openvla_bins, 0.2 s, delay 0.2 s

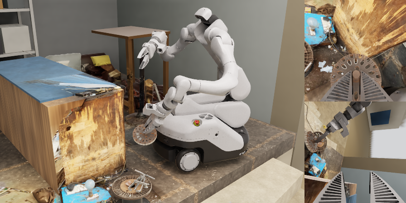R -71 -237 1871, -36 62 -70, -13 -78 -62, 64. L -41 165 1766, -48 59 65, -4 -76 65, 17. Base. Camera 1133, 0 -94 -34

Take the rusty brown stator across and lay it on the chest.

128 128 128 128 128 128 137 117 95 126 123 146 136 0 128 128 128
